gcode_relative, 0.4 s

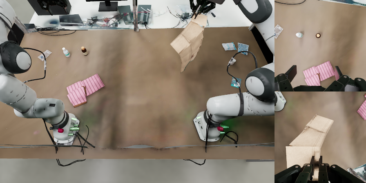R 406 -316 594, 5 17 -98, 31 93 17, 12. L 574 470 500, 6 -3 -100, 11 -99 4, 88. Camera -267 -25 1099, 43 1 -90, -1 -100 -2

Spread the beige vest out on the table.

T1 G91 G1 X29.1 Y-51.6 Z-0.1 A-0.2 B-0.1 C-10.8 S0.1
